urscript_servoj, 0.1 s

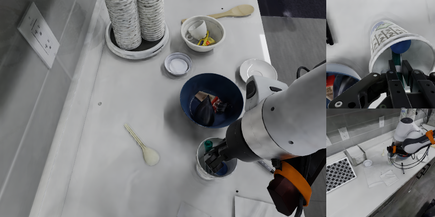R joints 27 19 -11 -114 -8 147 72, 643 179 110, 26 -4 -96, 71 68 16, 17. Camera 748 307 573, 3 -45 -89, -100 -5 0
servoj([0.4787, 0.3339, -0.1908, -1.9924, -0.1363, 2.5692, 1.2547])
rq_move(206)

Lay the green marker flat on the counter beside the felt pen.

servoj([0.4633, 0.2979, -0.1902, -1.9738, -0.1265, 2.5130, 1.2186])
rq_move(254)
